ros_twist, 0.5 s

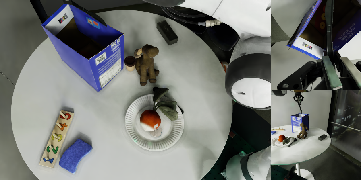R 735 196 366, 24 7 -97, -72 69 -13, 18. Camera 213 383 798, 34 -29 -89, -64 -77 1

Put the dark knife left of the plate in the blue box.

twist: {linear: {x: 0.004, y: -0.003, z: -0.080}, angular: {x: -0.01, y: 0.06, z: 0.00}}
gripper: {position: 0.000}
